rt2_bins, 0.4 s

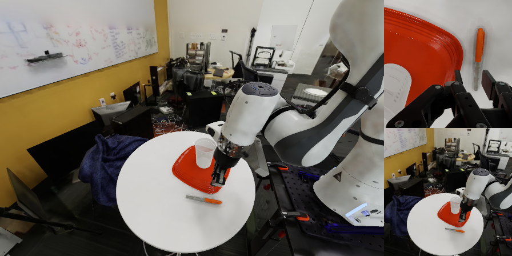R 458 69 103, 16 -3 -99, 1 100 -3, 31. Camera 489 396 539, 14 -81 -57, -98 -20 3

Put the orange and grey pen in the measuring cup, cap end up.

0 123 138 108 130 121 131 164
